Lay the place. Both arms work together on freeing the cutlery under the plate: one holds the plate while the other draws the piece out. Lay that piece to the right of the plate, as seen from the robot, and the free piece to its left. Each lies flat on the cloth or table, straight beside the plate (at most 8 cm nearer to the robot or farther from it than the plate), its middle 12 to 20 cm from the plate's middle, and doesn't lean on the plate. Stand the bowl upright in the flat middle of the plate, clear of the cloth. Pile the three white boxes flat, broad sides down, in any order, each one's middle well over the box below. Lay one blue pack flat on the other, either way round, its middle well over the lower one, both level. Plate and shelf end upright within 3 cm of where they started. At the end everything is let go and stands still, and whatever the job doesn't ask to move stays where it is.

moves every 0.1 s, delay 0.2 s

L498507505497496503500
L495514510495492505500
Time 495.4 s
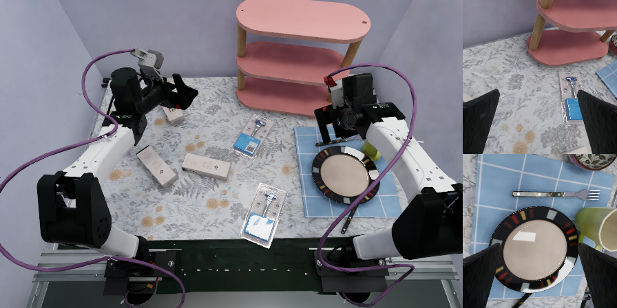C559 R580669373509579560595475519090 L463646398556517581582475449092

L490522515492487508500
L486524520491483510500
L482522523491481510500
L479519525491479510500
L478518524491478509500
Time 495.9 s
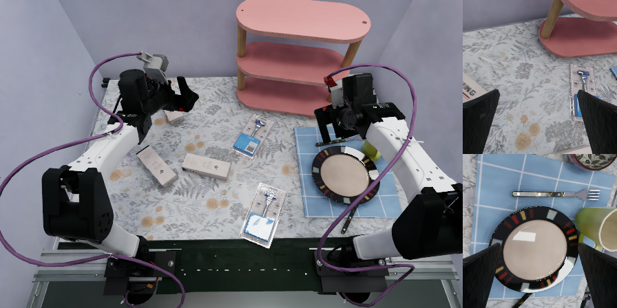C559 R580669373509579560595475519090 L460657402543530585590476463092

L478519524490477508500
L478520523489477508500
L478519523489477507500
L477520522489477506500
L477520520489476506500
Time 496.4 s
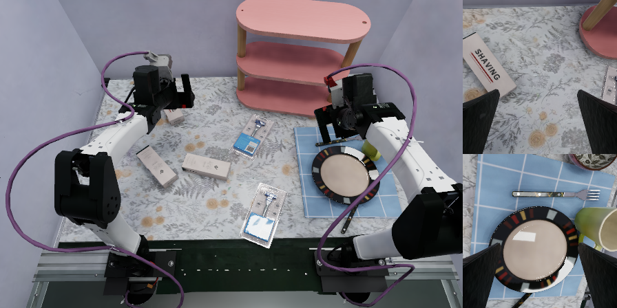C559 R580669373509579560595475519090 L454667410518546587598484488092

L478520520488476505500
L479520519488476505500
L479520519488476504500
L477522516487476504500
L476522515487476503500
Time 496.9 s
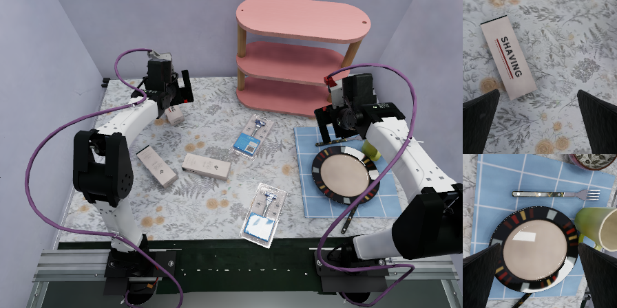C559 R580669373509579560595475519090 L447677418493560580598491515092

L476521513487477502500
L479516507490481502500
L480512504491483501500
L481509501493485501500
L481505504494486501500
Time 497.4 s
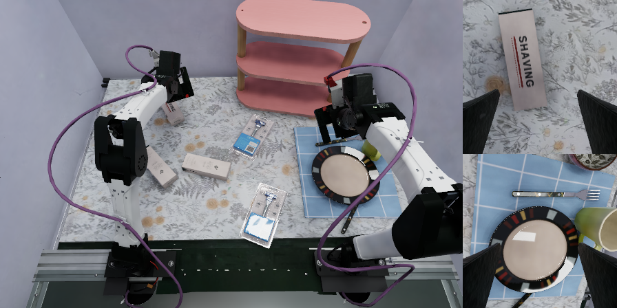C559 R580669373509580560595475519090 L442687424476571566593498536092

L480505503495487501500
L480505502495488501500
L481505501496489502500
L484502501497491502500
L489498501499494501500
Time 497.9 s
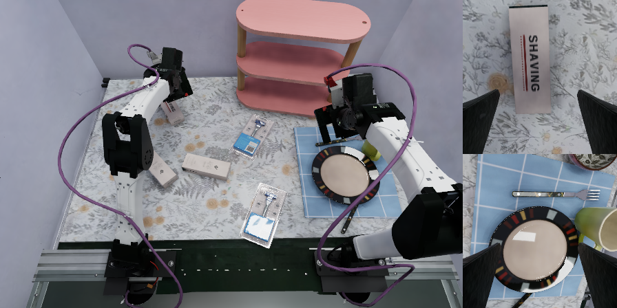C559 R580669373509580560595475519090 L439690426469575559589501546092

L494495501501497500500
L495493502502498500500
L495493503502498500500
L495493502502498500500
L495493502502497500500
L495493502502498500500
L495493502502498500500
L495493502502498500500
L495493502502498500500
L495493503502497500500
L495493502502498500500
L495493502502498500500
L495493502
L495493502
L495493502
L491507506
L487521510
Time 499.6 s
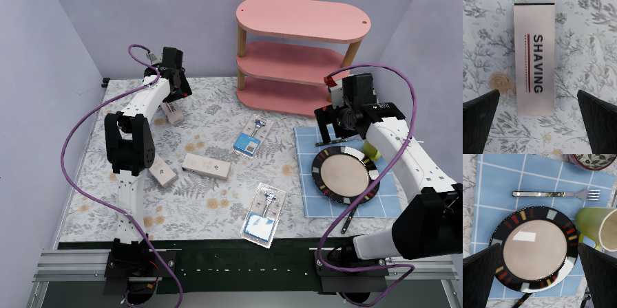C559 R580669373509580560595475519090 L438691426468576557588502548092

L487528511501500500500
L488540511
L492548509497502500500
L497549508496503500500
L500542506496504500500
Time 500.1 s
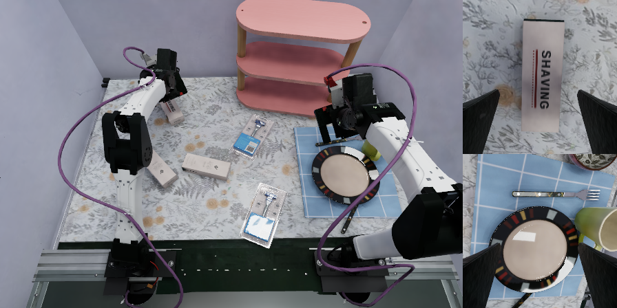C559 R580669373509580560595475519090 L433695430466573559586500551092

L502535505497504500500
L502529505498504500500
L502526505498504500500
L501527503498504499500
L501526501497504499500
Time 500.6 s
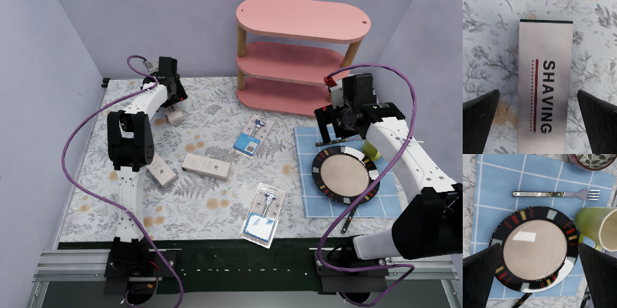C559 R580669373509580560595475519090 L432703432466574558586500551092

L504517500498503500500
L506509498498503501500
L507509497497503501500
L507510497497503501500
L507510497497503501500
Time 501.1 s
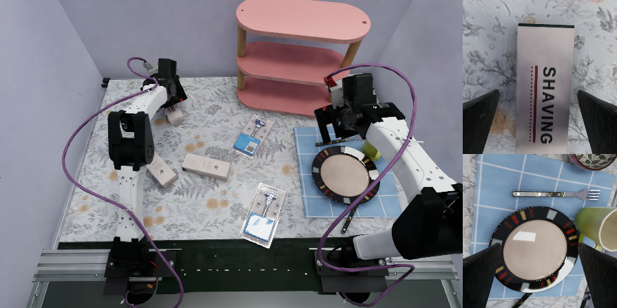C559 R580669373509580560595475519090 L431705433466573559586500551092

L507510497497503501500
L507510497497503501500
L507510497497503501500
L505510497497502501500
L503509497497502501500
L503508498
L504506498
L504504498
L504503499
L504503499
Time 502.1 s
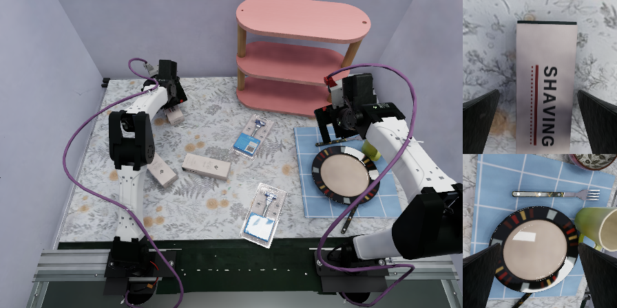C559 R580669373509580560595475519090 L431707433466574558587501550092

L504503498
L504503499
L503503499
L504503499
L504503499
L504503499
L503503499
L504503499499501500460
L503502499499501500460
L503502499499501500460
L503502499499501500460
L503502499499501500460
L503502499499501500460
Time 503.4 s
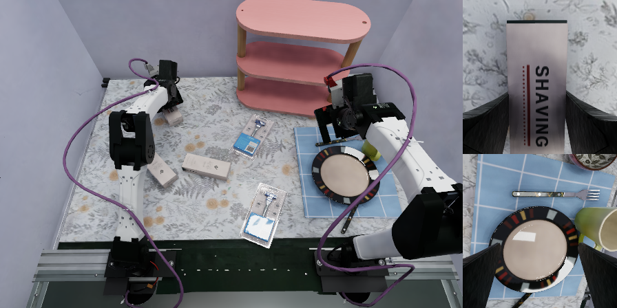C559 R580669373509580560595475519090 L431707433466574558587501550056

L504489498
L504476497500501500490
L506462493500500500490
L507449491
L505447480504497500490
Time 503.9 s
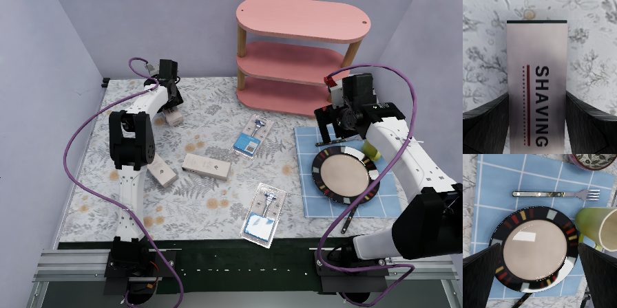C559 R580669373509580560595475519090 L432706431466576555587503549055

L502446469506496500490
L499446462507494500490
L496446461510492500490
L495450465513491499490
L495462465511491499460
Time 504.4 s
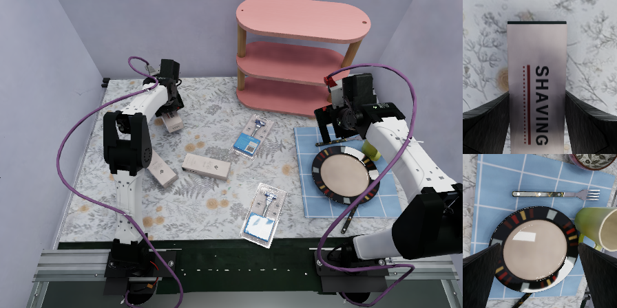C559 R580669373509580560595475519090 L434698418465578552587506549041

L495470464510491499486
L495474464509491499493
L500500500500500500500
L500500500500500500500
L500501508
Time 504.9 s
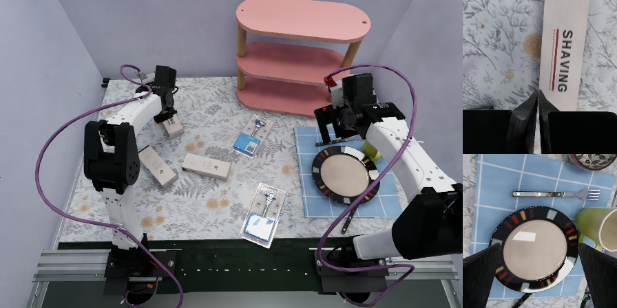C559 R580669373509580560595475519090 L433692403462577551584505554000

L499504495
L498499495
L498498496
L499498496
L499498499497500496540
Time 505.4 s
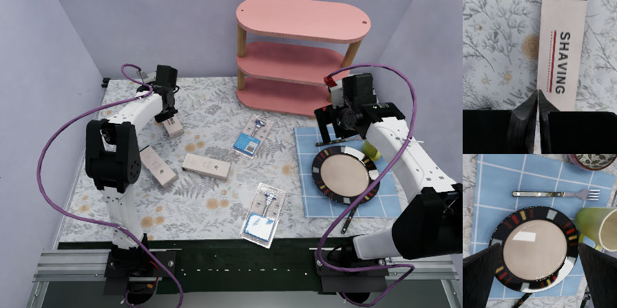C559 R580669373509580560595475519090 L433693406462577552584506553000

L499498501493501493540
L501496506489502490540
L503495510488503489540
L500499504488502490540
L499502497487502491535
L500502494486502492514
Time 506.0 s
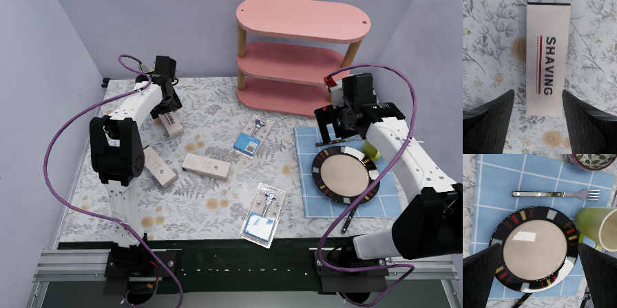C559 R580669373509580560595475519090 L435691412470583547586502551078

L501499497487503492507
L500499498488502492500
L500499494492501494500
L500499492495500497500
L499499491497499498500
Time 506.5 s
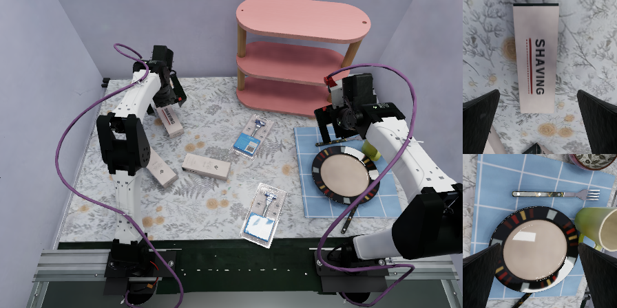C559 R580669373509580560595475519090 L437691414478590539588501548091

L498498494
L498498495
L499497496
L499498495
L498497495
L498497496
L499497496
L499497496
L498497496
L499497496
L498497496
L498497496
L494512499
L490526501
L490527502
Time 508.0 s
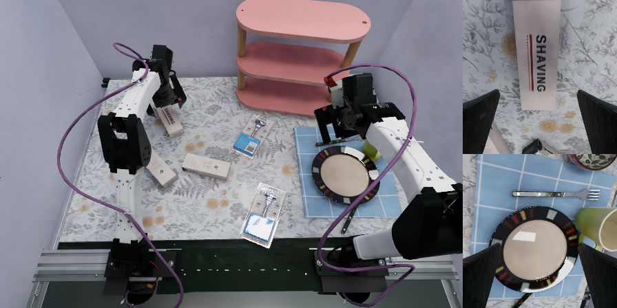C559 R580669373509580560595475519090 L437691413478590537588502548091

L488529505
L489526510502498498500
L490530509
L492529506
L493527504
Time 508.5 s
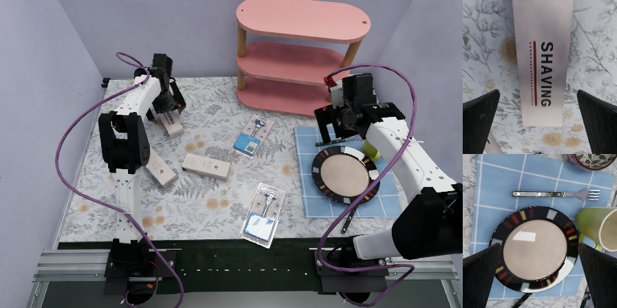C559 R580669373509580560595475519090 L435701414478591535588502548091

L493522504
L493518505
L493516503
L493514502
L496506500
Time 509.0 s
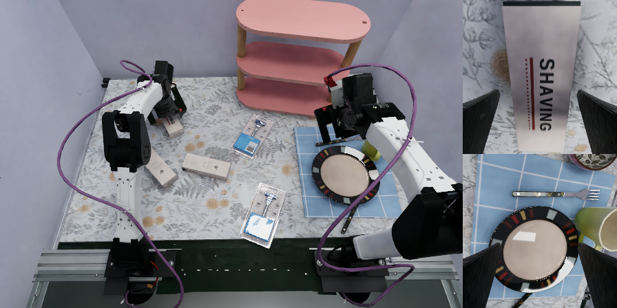C559 R580669373509580560595475519090 L434708415478591536588502548091

L499499499
L499498499
L499498499
L499498499
L499497499
L499498499
L499498499
L499498499
L499498499
L499497499
L499497499
L499498499
L498497500
L498498500
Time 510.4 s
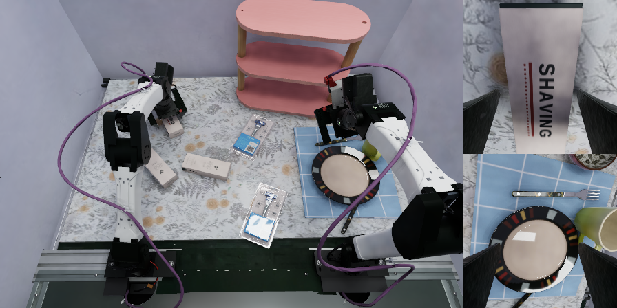C559 R580669373509580560595475519090 L434709415479591535588502548091

L499497500501499499460
L498498500501499499460
L498498500501499499460
L498498500501499500460
L498498500501499500460
L498498500501499500460
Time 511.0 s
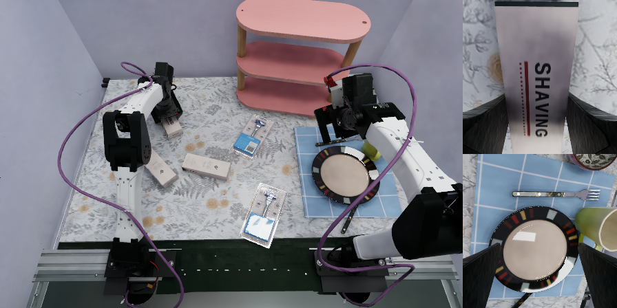C559 R580669373509580560595475519090 L434709415479591535588502548057

L498486499
L499475498
L500460495
L500446493502498499490
L500446481503496500490
L499450468504494501490
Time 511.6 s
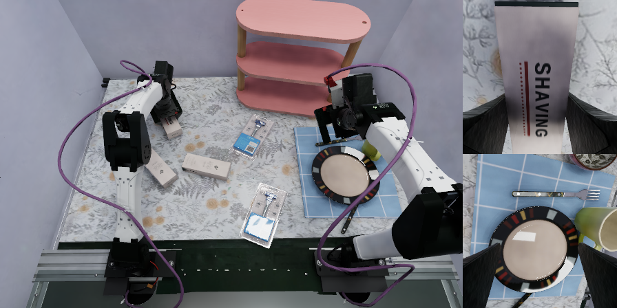C559 R580669373509580560595475519090 L434706414479592533588503548057

L499455462504494501490
L496458459506492501490
L497464462508492501490
L497472465508492502490
L498475466508492502490
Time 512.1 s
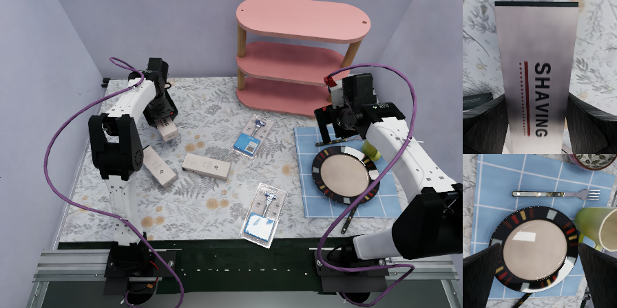C559 R580669373509580560595475519090 L433696399478593530585503553057

L498476468509492502490
L497479465508492501490
L495481462508491501490
L495481462508491502490
L495484462507491502490
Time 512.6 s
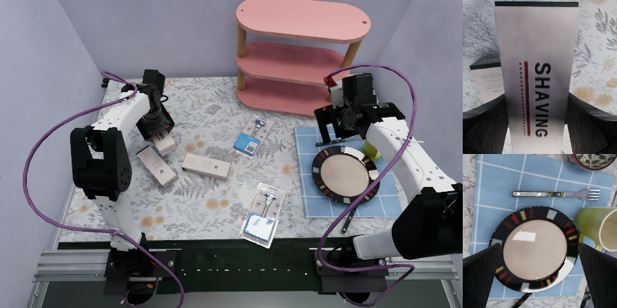C559 R580669373509580560595475519090 L433692383475592529581503559057

L496491462507491502490
L495498462506491502490
L494504463506492502490
L495511476505493502490
L496515490506495502490
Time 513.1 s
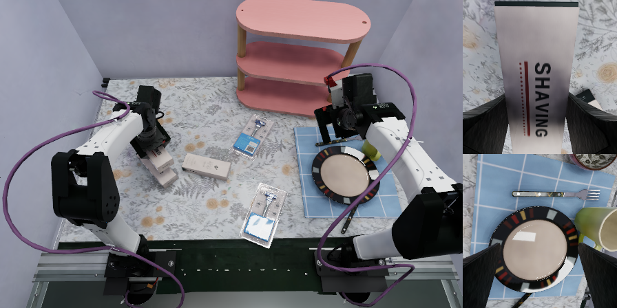C559 R580669373509580560595475519090 L431692365472592528576503565057

L496517500506496502490
L497513503506497502490
L497510504505497502490
L497508505504498502490
L497509504503498503490
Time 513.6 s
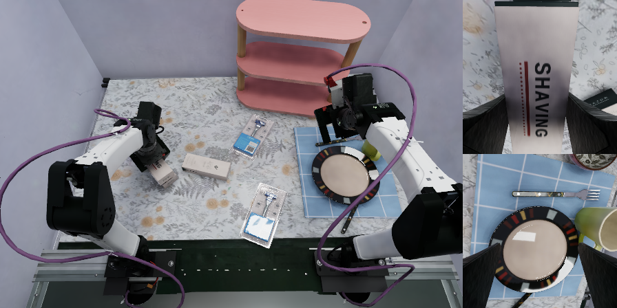C559 R580669373509580560595475519090 L431698361472592528574502567057

L496511502502498503490
L496513501501498503490
L496511500500498503490
L496505500501498502490
L496499500501499501490
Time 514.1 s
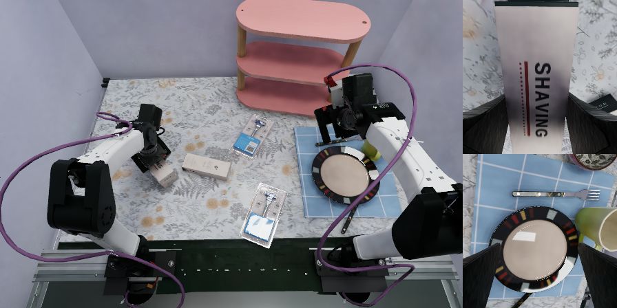C559 R580669373509580560595475519090 L431701362472591529574501567057

L497498500
L497498500
L498498500
L498498500
L498498500
L498498500
L498498500
L499498500
L499498500
L499499500
L498499500
L499498500
L499498500
L499499500501499501536
L499499500501499501536
L498499500501499501533
L499499500
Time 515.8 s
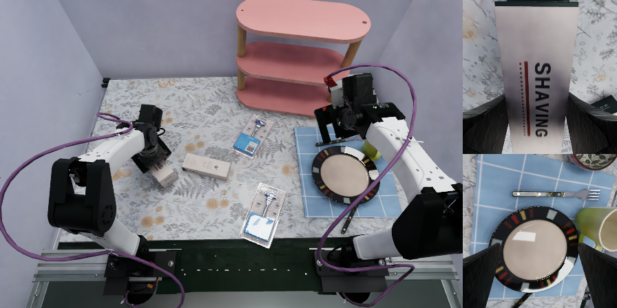C559 R580669373509580560595475519090 L431701362472591529574501567088

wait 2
L499499500
L499489500
L499480500
L501470499
L502461500
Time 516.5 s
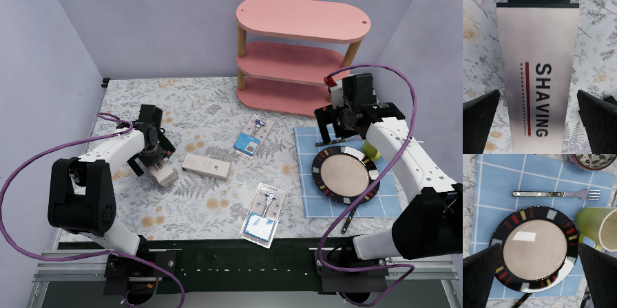C559 R580669373509580560595475519090 L431701361471591529574502568091

L505453499
L507449495501498500500
L520453492497493500500
L532458490494487500500
L541472488492483499500
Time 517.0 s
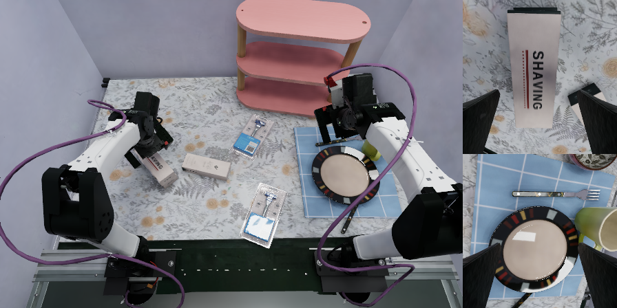C559 R580669373509580560595475519090 L433684364471590532573499569091

L543489487490480499500
L532504484489480499500
L531510484490479499500
L533511488492479498500
L535511491494480497500
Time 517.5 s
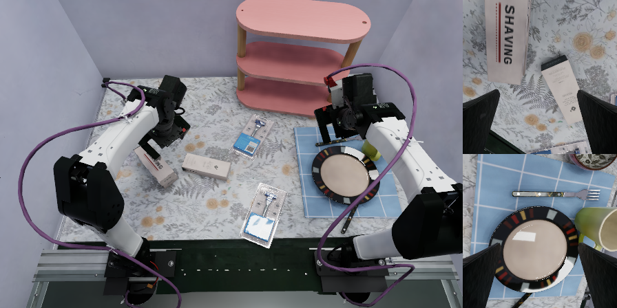C559 R580669373509580560595475519090 L449677363469592524560500580091

L538516492494481496500
L539521491493480495500
L540521491493481494500
L530517491494485495500
L526516491494487496500
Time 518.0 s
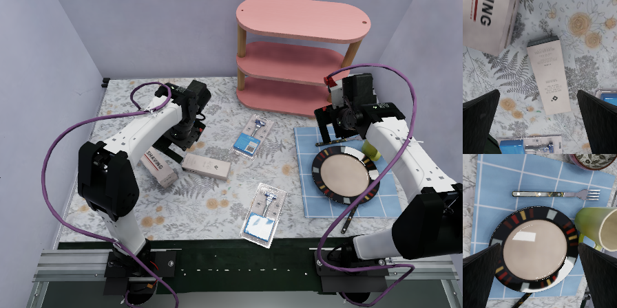C559 R580669373509580560595475519090 L463682363469594515543500590091

L522514492495488497500
L522515493495489497500
L521515492494491498500
L518513493494492498500
L515510494495493498500
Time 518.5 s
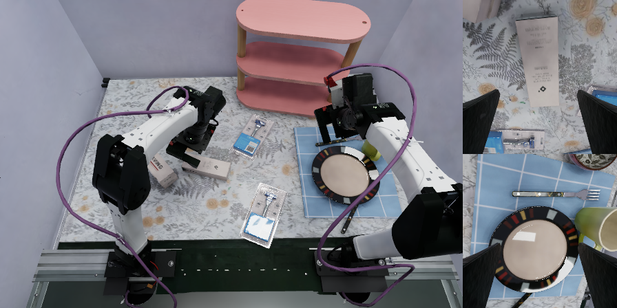C559 R580669373509580560595475519090 L471687362470595511532499595091

L513509494495494498500
L512509492494495499500
L507508494495496499500
L502507496496497500500
L499506496497498501500
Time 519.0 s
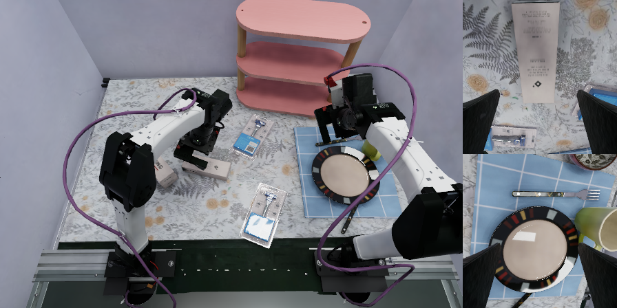C559 R580669373509580560595475519090 L475688362472595509526499597091

L499505496496499501500
L500505495496499501500
L499505495496499501500
L499505494496499501500
L499505495496499501500
L499505494496499501500
L499505494496499501500
L500505494496499501500
L499505494496500501500
L499505494496500501500
L499505494496500501500
L499505494496500501500
L499505494496500501500
L497520494496499501500
L496535494497499501500
L493546494496499501500
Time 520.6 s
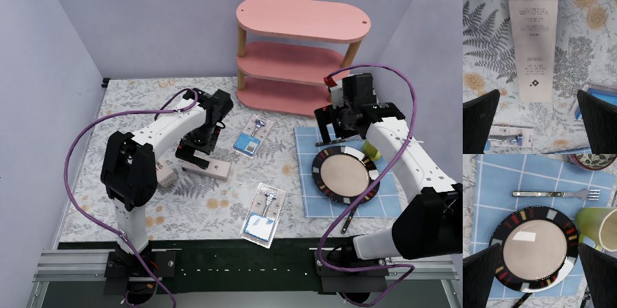C559 R580669373509580560595475519090 L475689363472595509525498597091

L495545498
L497537504
L497531506
L497526506
L497522505
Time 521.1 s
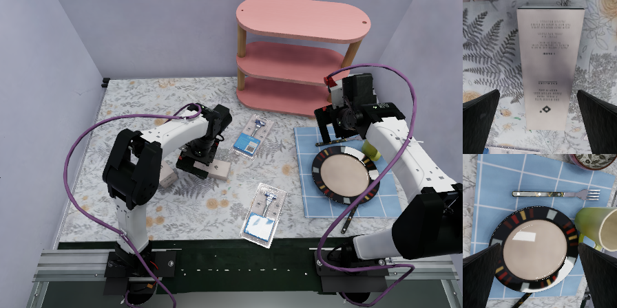C559 R580669373509580560595475519090 L473703360470595506525502597091

L497519503
L497517502
L496515501
L499508499
L500501498
